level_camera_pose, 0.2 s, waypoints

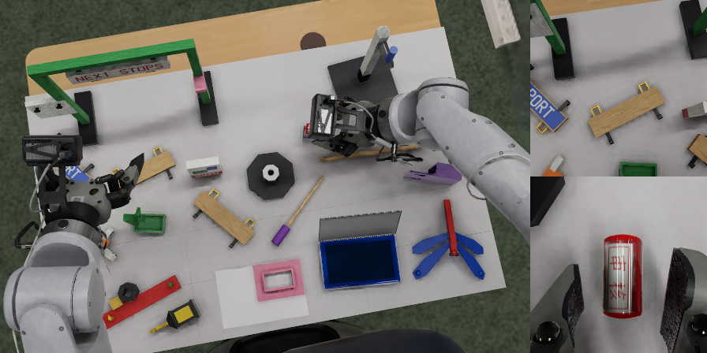R 95 1147 282, -73 69 7, 10 1 100, 44. L -243 928 188, 0 58 82, 100 -3 2, 121. Camera 1186, 0 99 17, 100 0 0
R524787321427569507510501600044 L439732297500558582600497502121

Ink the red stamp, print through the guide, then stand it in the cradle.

R524787321427569507510501600000
